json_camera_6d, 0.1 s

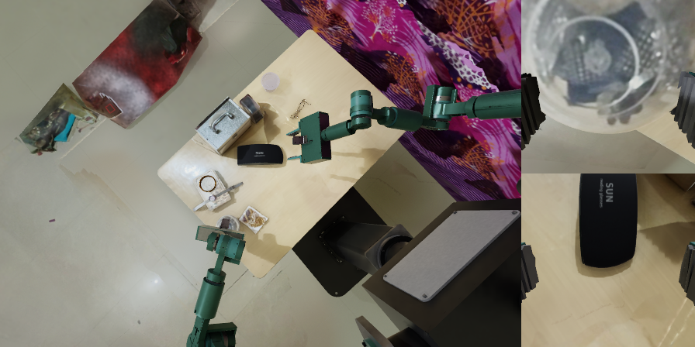R 110 -96 1016, -55 13 83, -3 -99 14, 80. L -128 221 1059, 0 13 99, 98 17 -2, 65. Camera 1142, 0 -13 -99
{"right": {"position": [0.110, -0.096, 1.016], "rotation": [-0.836, -0.049, -0.546, -0.032, -0.990, 0.136], "gripper": 0.080}, "left": {"position": [-0.128, 0.221, 1.059], "rotation": [0.173, -0.977, 0.126, 0.985, 0.171, -0.024], "gripper": 0.065}}

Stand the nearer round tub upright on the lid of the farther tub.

{"right": {"position": [0.113, -0.097, 1.015], "rotation": [-0.841, -0.051, -0.539, -0.028, -0.990, 0.137], "gripper": 0.080}, "left": {"position": [-0.128, 0.221, 1.059], "rotation": [0.173, -0.977, 0.126, 0.985, 0.171, -0.024], "gripper": 0.061}}
